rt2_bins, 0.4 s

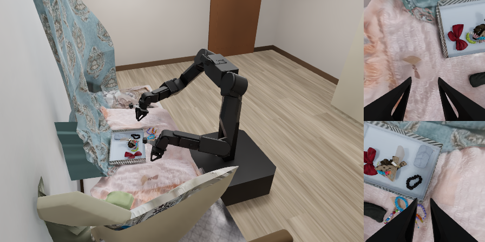R 616 -211 128, 45 8 -89, 16 -99 0, 26. L 614 222 136, 44 -17 -88, -35 -94 0, 55. Base. Camera 843 1425 1220, -27 -78 -56, -95 32 0

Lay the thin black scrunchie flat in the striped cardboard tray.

0 125 127 130 128 127 130 187 128 128 128 128 128 128 112 128 128 128
